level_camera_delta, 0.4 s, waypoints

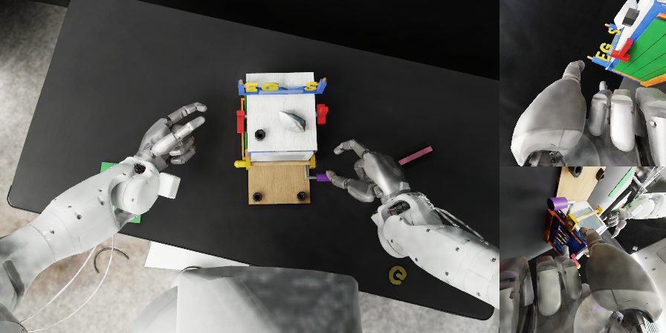R 192 904 143, -68 69 25, -37 -3 -93, 41, tips -49 -71 199, -47 -121 200, -24 -78 96, -5 -82 91, 16 -87 80. L -102 847 234, 91 -24 34, -1 80 59, 55, tips -51 63 200, -50 129 200, -25 77 99, -5 79 94, 14 83 85. Camera 1012, 0 99 15, 100 0 0

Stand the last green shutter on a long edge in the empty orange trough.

R500500500500500500502t500500500i500501500r500500500 L503539458505511528502t500500500i500500500
